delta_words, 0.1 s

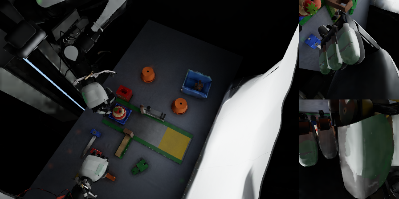R -242 833 2, -44 87 22, -44 0 -90, 21, tips 34 95 72, 35 49 77, 22 75 8, 38 73 -4, 53 71 -16. L -195 726 276, -8 100 -4, 38 -1 -93, 74, tips 23 -122 81, 24 -24 85, 19 -74 16, 35 -73 4, 52 -73 -8. Camera 850, 0 93 37, 100 0 0

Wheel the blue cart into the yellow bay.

R right 0 open 6t500500500i500500500 L right 10 up 3 away 1 ccw 1 tipright 2 open 6t500500500i500500500
